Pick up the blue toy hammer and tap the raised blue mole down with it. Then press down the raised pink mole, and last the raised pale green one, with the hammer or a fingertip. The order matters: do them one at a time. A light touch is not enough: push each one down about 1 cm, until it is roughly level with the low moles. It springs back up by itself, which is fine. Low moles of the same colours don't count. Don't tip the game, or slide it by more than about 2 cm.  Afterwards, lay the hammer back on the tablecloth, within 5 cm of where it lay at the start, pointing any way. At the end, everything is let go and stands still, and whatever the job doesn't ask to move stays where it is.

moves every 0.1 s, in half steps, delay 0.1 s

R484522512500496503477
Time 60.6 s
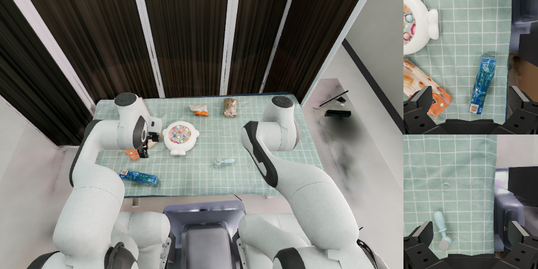C557 R563717366500600496499496400085e563629250 L439711369500600504498504400085e439631247

R469544522500492507477
R459560532499492508480
R462558532500492507489
R466544529500492507500
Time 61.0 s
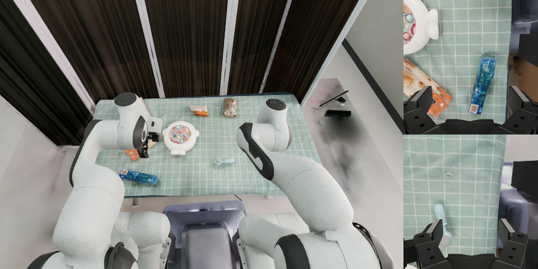C557 R556727371495600496505496400062e564626259 L439711369500600504498504400085e439631247

R464546526501492509500
R464550528501492509500
R465550527500492507500
R465550527499492508500
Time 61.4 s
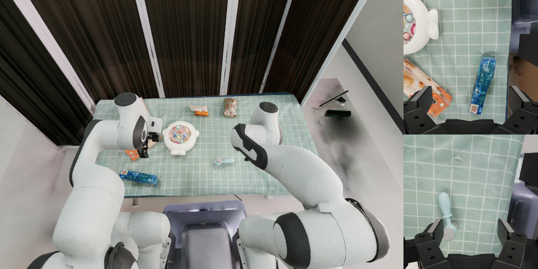C557 R550736376491599496510497401062e565624269 L439711369500600504498504400085e439631247

R462548529500492510500
R465548530501494509500
R464550528500492507500
R465546527500492507500
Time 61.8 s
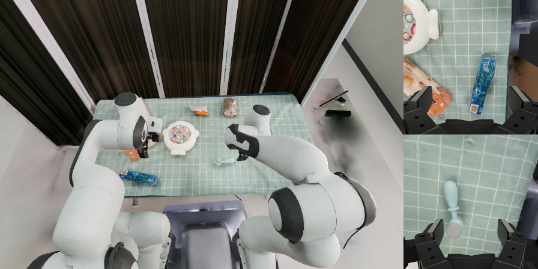C557 R542746381485599495516498401062e564622283 L439711369500600504498504400085e439631247

R468544528500494507500
R481528518501496504500
R485520513501496504500
R484518512501496504500
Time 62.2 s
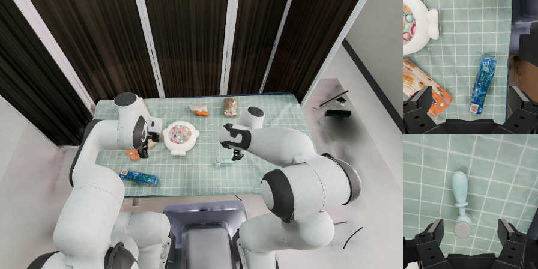C557 R537754385481598495521499402062e561623295 L439711369500600504498504400085e439631247

R482524513498496504500
R486522512
R489512513500498503500
R490510507
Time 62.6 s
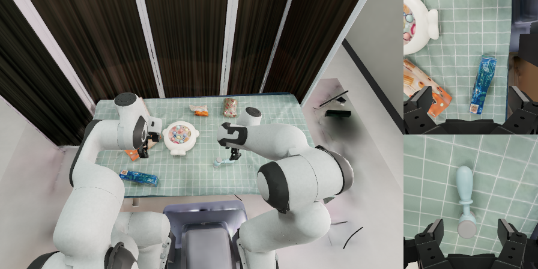C557 R534758388480598493523498403062e560624300 L439711369500600504498504400085e439631247

R490512507501498502500
R490514507
R490512507500498503500
R493510505
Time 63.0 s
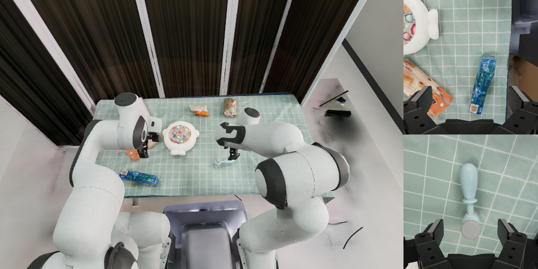C557 R532760388479598493524499403062e559624302 L439711369500600504498504400085e439631247

R496504505
hold
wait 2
R500530500501498502492
R499560498501496502492
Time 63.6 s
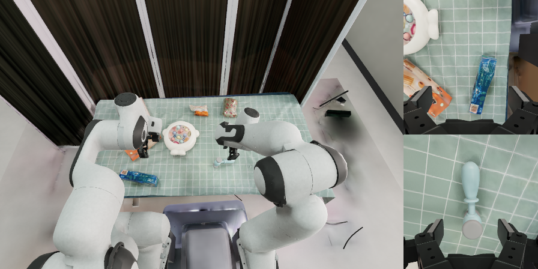C557 R532762389478597493526499403060e558625305 L439711369500600504498504400085e439631247

R500558500500498500494
R497546502
R495532503501498502500
R500542500
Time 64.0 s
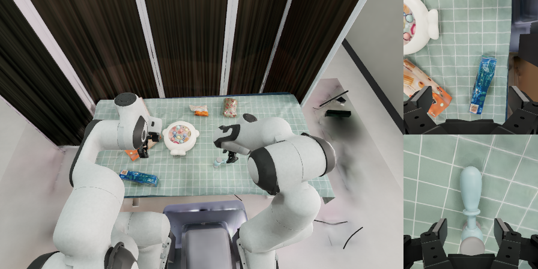C557 R532772389478597493527499404054e556628312 L439711369500600504498504400085e439631247

R501540502
R498524504
R498516501
R500518500
